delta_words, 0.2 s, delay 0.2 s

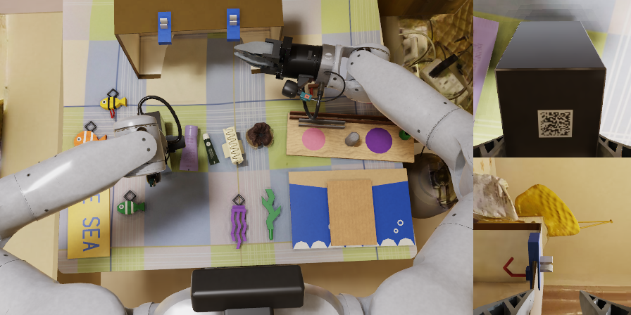R 7 854 399, -98 -1 19, 1 -100 1, 23. L -181 1032 258, -4 97 25, -98 0 -18, 41. Camera 1116, 0 98 22, 100 0 0

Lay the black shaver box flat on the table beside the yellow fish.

R right 0 tipaway 0 open 1 L up 98 away 4 tipaway 1 close 41
